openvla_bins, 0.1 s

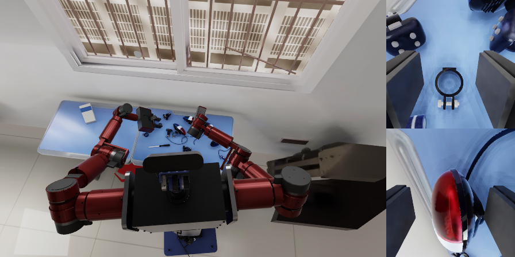R 18 -52 1414, -11 1 99, -33 94 -5, 54. L -218 -35 1416, 72 17 67, 22 86 -46, 41. Camera 1267, -1 -47 -88

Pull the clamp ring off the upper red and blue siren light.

125 131 113 124 125 142 176 127 125 114 131 131 120 131
